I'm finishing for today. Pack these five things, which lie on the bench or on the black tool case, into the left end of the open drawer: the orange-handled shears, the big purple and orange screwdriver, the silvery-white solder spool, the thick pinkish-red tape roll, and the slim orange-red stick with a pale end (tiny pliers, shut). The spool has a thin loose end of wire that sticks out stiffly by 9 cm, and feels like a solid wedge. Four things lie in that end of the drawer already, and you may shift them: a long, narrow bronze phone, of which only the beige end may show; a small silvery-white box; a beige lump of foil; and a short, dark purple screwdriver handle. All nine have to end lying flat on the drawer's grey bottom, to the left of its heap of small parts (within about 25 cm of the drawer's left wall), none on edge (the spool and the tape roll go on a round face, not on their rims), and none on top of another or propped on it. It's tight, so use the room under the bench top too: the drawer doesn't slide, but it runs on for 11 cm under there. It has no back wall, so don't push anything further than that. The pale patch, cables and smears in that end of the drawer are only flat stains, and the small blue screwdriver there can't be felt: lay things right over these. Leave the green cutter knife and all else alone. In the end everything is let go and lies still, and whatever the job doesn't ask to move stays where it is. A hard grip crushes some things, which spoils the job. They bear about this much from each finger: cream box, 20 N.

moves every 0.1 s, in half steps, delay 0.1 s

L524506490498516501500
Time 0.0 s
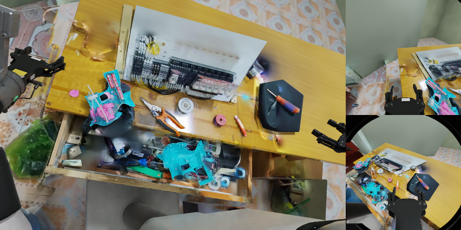C565 R650614288464558573591503542071e644605172 L463641332520556580597500476070e468634205

L549512480495532503500
L555518474493538504500
L555520474493538504500
L555520474493538504500
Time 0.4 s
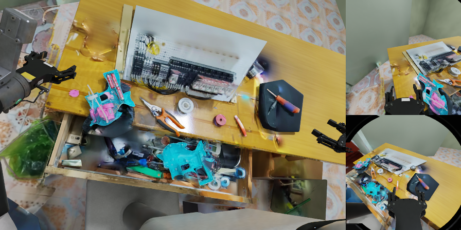C565 R650614288464558573591503542071e644605172 L473643328536558573589500455070e461631204

L555520474493538504500
L554516477492538506500
L555514480494538507500
L555512482496538505500
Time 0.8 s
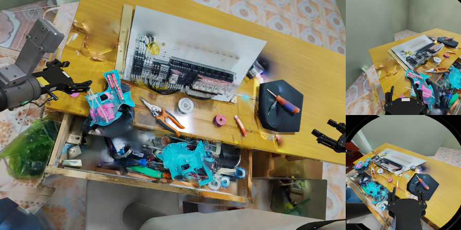C565 R650614288464558573591503542071e644605172 L485646323553563557574500432070e452626206

L555514482495538505500e450462532
L553514481496538507500e448456540
L548518482497540510500
L553516481496540507500
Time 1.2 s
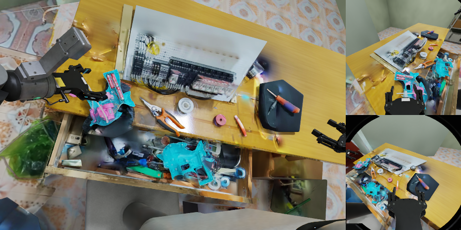C565 R650614288464558573591503542071e644605172 L498650318565567536548500413070e444619215

L551514487496538507500
L553512488498538508500e477466560
L553512490498538506500e479462563
L546514490500538508500
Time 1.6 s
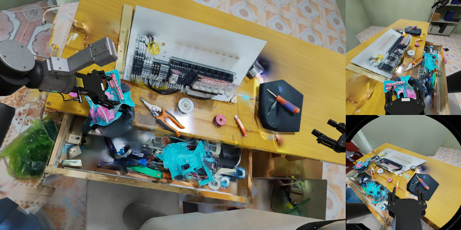C565 R650614288464558573591503542071e644605172 L508652315569570518526500403070e441615224

L551512489500538508500
L556510493500538506500
L555510494500538506500e511474574
L554512494500538506500e505456580
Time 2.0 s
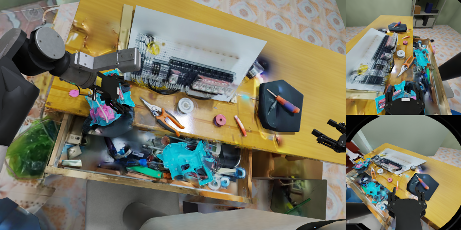C565 R650614288464558573591503542071e644605172 L519655312568573499498500400070e443612237

L547514496502538509500
L548512499502538509500
L552510498502540507500
L529506502503524505500
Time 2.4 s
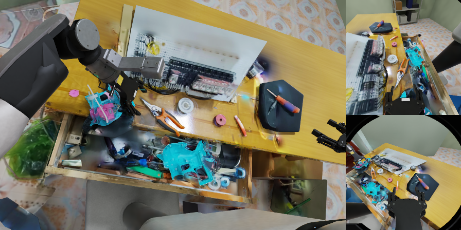C565 R650614288464558573591503542071e644605172 L530658311562576481471500404070e446604252

L522508502503520505500
L527510499501522504500e526464549
L532508498501524504500
L513504504503514505500
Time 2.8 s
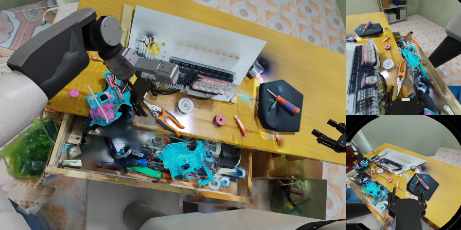C565 R650614288464558573591503542071e644605172 L536659310557577472455500411070e451598262

L512504501501510502495
L514504502501512502495e517472528
L515504500501512502500e519468530
L509504505503510505500
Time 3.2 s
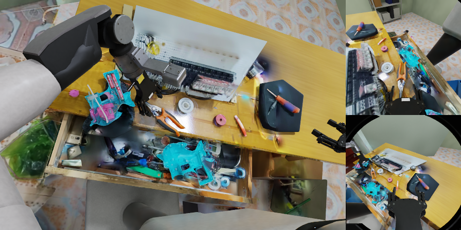C565 R650614288464558573591503542071e644605172 L540660310552579467446501416066e456594268

L510504503501510502500
L513504499499510502500
L512504501501510502500e520472524
L508502502501506502500e512472518
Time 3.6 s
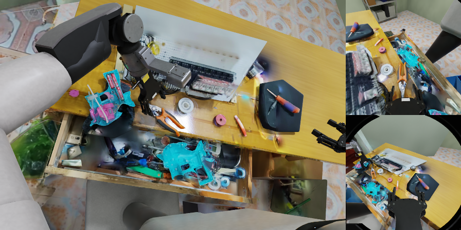C565 R650614288464558573591503542071e644605172 L542661310550579464441500419066e459592271

L496502505
hold
hold
hold
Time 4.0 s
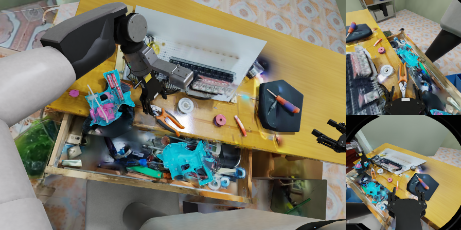C565 R650614288464558573591503542071e644605172 L542661310548580464440500420066e460589273

L516522488
L531546477
L526544472
L521536475e511496507
L522536481e512492509
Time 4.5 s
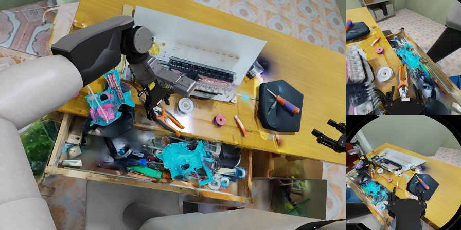C565 R650614288464558573591503542071e644605172 L547668307548580464440500420066e462591274

L515534481
L514526487
L508516492
L504508495
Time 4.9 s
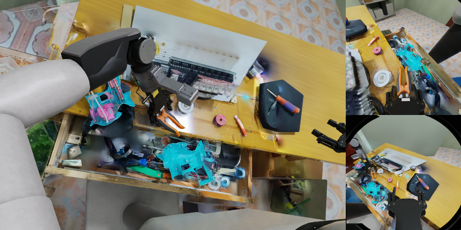C565 R650614288464558573591503542071e644605172 L551673305548580464440500420066e464591275

L501504498
L499504498
hold
L500500500500498500460
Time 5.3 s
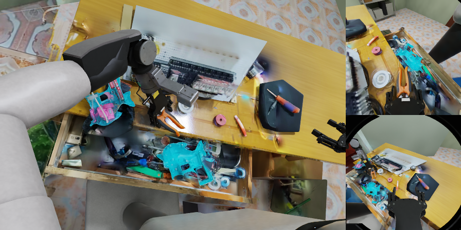C565 R650614288464558573591503542071e644605172 L551674304548580464440500420066e465592275

L500500500500498500460
L498502499500500500460
L498502499500500500460
L498502499500500500460
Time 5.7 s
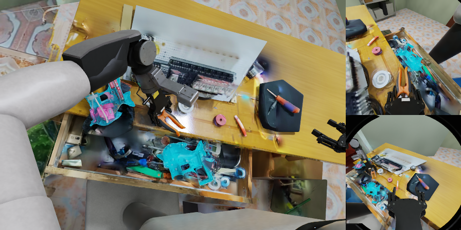C565 R650614288464558573591503542071e644605172 L551674304548580464440500420056e464591274

L497498489
L494496478e482480499
L491486471e476472497
L488476474
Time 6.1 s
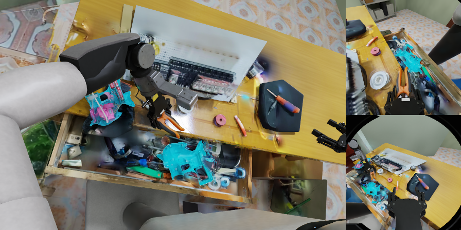C565 R650614288464558573591503542071e644605172 L550673301548580464441500419056e462590274

L495460482
L498450485
L500464494
L503480503
